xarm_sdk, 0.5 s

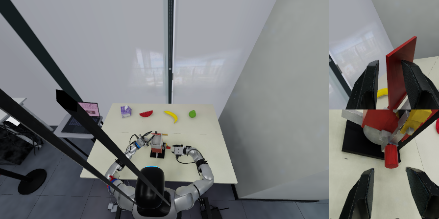R 338 -103 85, 36 79 -50, 87 -9 49, 39. L 368 43 261, 55 -79 28, -66 -62 -43, 26. Camera -76 -66 1005, 67 3 -74, 1 -100 -3
right.set_servo_cartesian([338.1, -103.1, 84.6, 135.6, -46.0, 119.4])
right.set_gripper_position(402)
left.set_servo_cartesian([368.0, 42.9, 261.1, -56.4, -59.3, -174.7])
left.set_gripper_position(275)

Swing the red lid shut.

right.set_servo_cartesian([338.1, -103.1, 84.7, 135.6, -46.0, 119.2])
right.set_gripper_position(393)
left.set_servo_cartesian([315.8, 45.4, 214.6, -77.5, -28.9, -148.1])
left.set_gripper_position(271)
